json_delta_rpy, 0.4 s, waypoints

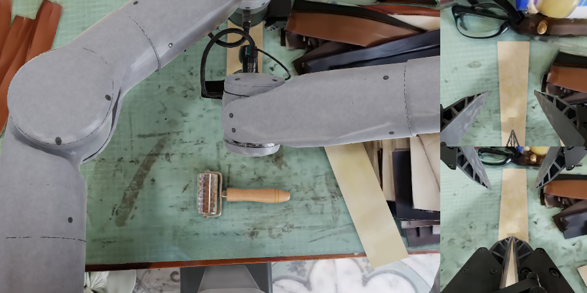R 402 -38 39, 42 -3 -91, -6 -100 0, 0. L 493 -41 43, 1 1 -100, -6 -100 -1, 83. Camera 155 12 909, 15 -1 -99, -4 -100 0

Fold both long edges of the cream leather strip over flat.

{"right": {"position": {"x": 0.7, "y": -1.5, "z": -10.6}, "rotation": {"roll": 0.0, "pitch": 0.1, "yaw": 0.1}, "grip": 0.01}, "left": {"position": {"x": -1.3, "y": -2.7, "z": -14.7}, "rotation": {"roll": -0.1, "pitch": 0.0, "yaw": 0.0}}}
